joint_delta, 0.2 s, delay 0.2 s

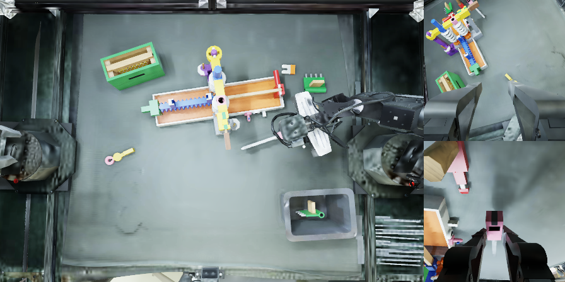R joints -31 -11 57 47 32 -88, 64 -194 44, -18 46 -87, -94 -34 2, 20. L joints -4 -63 32 3 77 20, 11 309 320, 0 -68 -73, -92 28 -27, 32. Camera -5 -7 717, 7 1 -100, 1 -100 0

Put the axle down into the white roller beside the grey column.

R469379457419579743480 L500500500500500500501
